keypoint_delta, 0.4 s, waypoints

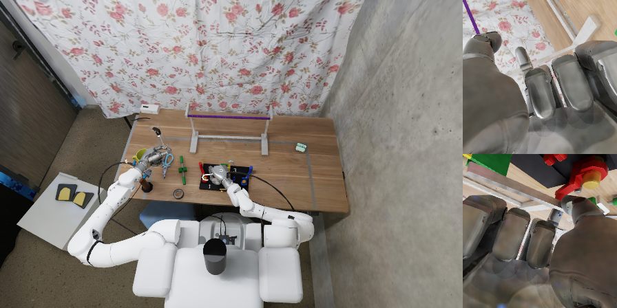R -123 1326 642, -34 89 30, 4 33 -94, 1, tips -52 -156 230, -53 -165 232, -29 -143 139, -8 -144 135, 11 -149 126. L -331 1143 697, 96 19 23, -29 61 74, 22, tips -62 151 219, -62 181 221, -33 154 124, -12 156 120, 8 162 113. Camera 1420, 0 86 51, 100 0 0

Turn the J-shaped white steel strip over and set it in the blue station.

R531464456461466522470472537t500500500i500499500 L592578525524459434496435443t500500500i500500500
